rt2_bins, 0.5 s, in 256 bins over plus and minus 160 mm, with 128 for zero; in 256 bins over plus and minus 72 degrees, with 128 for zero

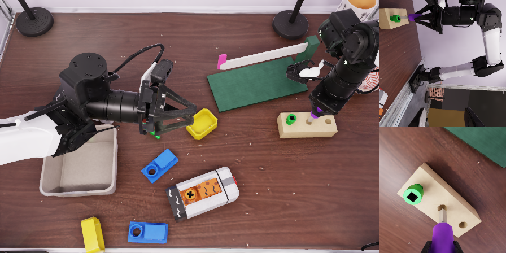R 341 -304 108, 0 -1 -100, 73 -69 1, 21. L 262 1 228, -7 -99 -10, -2 -9 100, 40. Camera 3 0 723, 43 0 -90, 0 -100 0

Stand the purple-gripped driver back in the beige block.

0 129 128 117 126 131 129 255 128 129 127 128 128 128 146
